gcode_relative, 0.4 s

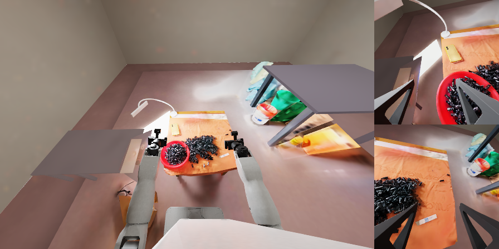R 596 -293 201, 77 -9 -63, 2 -98 17, 89. L 607 289 224, 81 9 -58, 1 -99 -15, 89. Base. Camera 160 60 938, 64 1 -77, 0 -100 0

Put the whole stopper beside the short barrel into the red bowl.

T1 G91 G1 X0.0 Y0.0 Z0.0 A0.0 B0.0 C0.0 S88.9
T2 G91 G1 X0.0 Y0.0 Z0.0 A0.0 B0.0 C0.0 S89.3
M100 (base) 18.8 6.3 0.0
